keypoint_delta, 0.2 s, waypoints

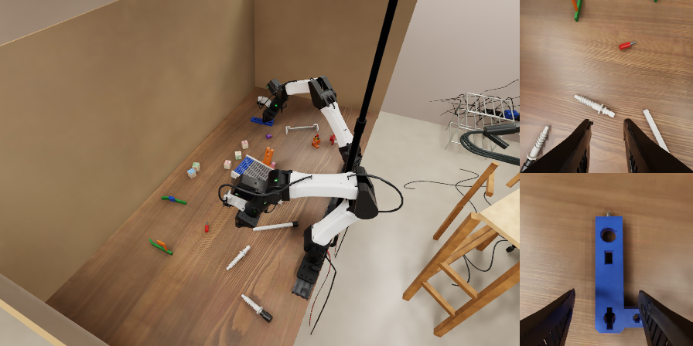R 34 1005 1411, -45 88 17, 37 1 93, 61. L -68 844 595, -47 87 14, 29 1 96, 29. Camera 1046, 0 72 70, 100 0 0

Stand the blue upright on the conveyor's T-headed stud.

R494493502497499501499496509 L500500500501500504499500496
